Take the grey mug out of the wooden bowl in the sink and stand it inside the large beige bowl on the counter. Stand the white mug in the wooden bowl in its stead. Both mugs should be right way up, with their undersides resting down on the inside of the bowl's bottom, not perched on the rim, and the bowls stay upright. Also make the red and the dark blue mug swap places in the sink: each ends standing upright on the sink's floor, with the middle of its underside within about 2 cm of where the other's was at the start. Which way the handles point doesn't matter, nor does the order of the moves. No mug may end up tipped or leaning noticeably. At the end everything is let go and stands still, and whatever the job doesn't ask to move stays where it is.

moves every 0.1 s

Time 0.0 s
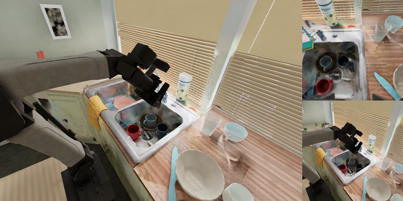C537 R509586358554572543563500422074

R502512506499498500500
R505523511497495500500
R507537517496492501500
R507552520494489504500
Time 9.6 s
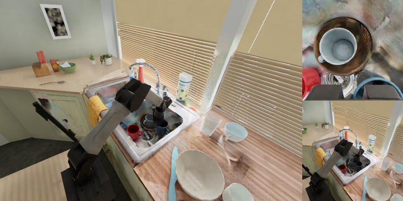C537 R520671404497592540600502501006

R503424498503510496494
R499419491502515497494
R493410481501520497494
R497423486502516496494
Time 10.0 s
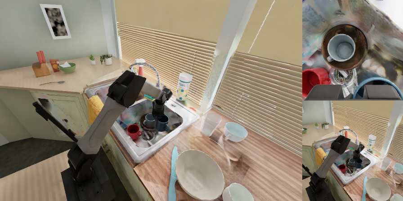C537 R518658402500592540600503491006

R497421484503518495494
R494424476502521495494
R487423463500526496494
R490438469500520496494
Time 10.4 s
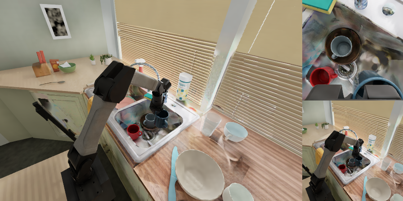C537 R515638395510592538596502471006

R491440466501522495494
R490443460502524495494
R487449451501525496494
R488450451501524496494
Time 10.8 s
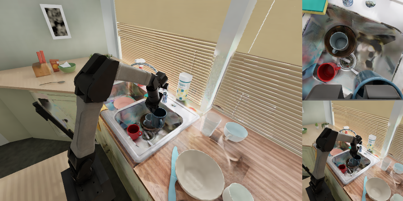C537 R510627387517592535589501455006

R494454453501523495494
R495462451501522495494
R494469448500522495494
R491473446500521496494
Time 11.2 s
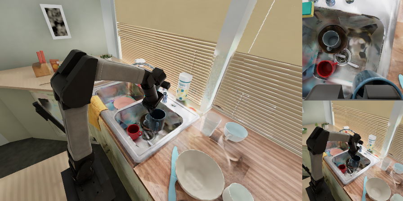C537 R507618373526592530577500437006

R494477459500516496494
R497480459500515496494
R498484456500516495494
R497486448500517495494
